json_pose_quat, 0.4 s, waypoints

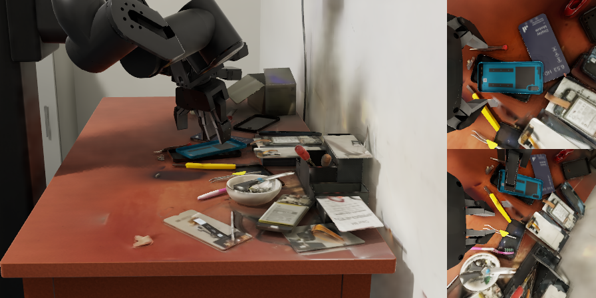R 251 -69 100, 27 22 -94, 64 -77 0, 31. L 202 84 48, 0 0 -100, 54 -84 0, 100. Camera 195 -1340 460, 5 95 -30, 100 -5 0
{"right": {"position": [0.251, -0.069, 0.100], "rotation": [0.058, -0.926, -0.335, -0.164], "gripper": 0.031}, "left": {"position": [0.202, 0.084, 0.048], "rotation": [0.000, 0.960, 0.280, -0.003], "gripper": 0.100}}

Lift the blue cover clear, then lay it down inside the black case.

{"right": {"gripper": 0.030}, "left": {"position": [0.244, 0.101, 0.019], "rotation": [0.000, 0.960, 0.279, 0.001], "gripper": 0.092}}
